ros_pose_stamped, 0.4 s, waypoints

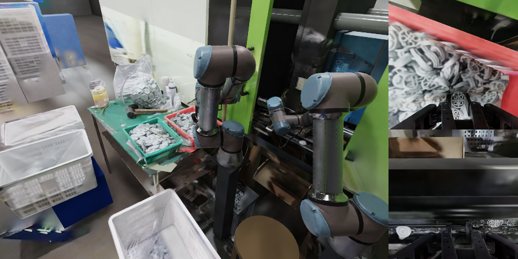R 390 238 62, 54 0 -84, 0 100 0, 30. L 47 619 47, 0 3 -100, 33 -94 -3, 29. Camera -730 -274 823, 52 65 -56, 78 -63 0
right_pose: {position: {x: 0.3896, y: 0.2376, z: 0.0620}, orientation: {x: 0.003, y: 0.959, z: 0.001, w: 0.283}}
right_gripper: {position: 0.0297}
left_pose: {position: {x: 0.0473, y: 0.6186, z: 0.0469}, orientation: {x: -0.986, y: -0.168, z: -0.003, w: 0.016}}
left_gripper: {position: 0.0288}

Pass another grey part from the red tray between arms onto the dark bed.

right_pose: {position: {x: 0.3922, y: 0.2371, z: 0.0575}, orientation: {x: 0.002, y: 0.959, z: -0.001, w: 0.284}}
right_gripper: {position: 0.0446}
left_pose: {position: {x: 0.0474, y: 0.6185, z: 0.0532}, orientation: {x: -0.985, y: -0.169, z: -0.004, w: 0.014}}
left_gripper: {position: 0.0180}
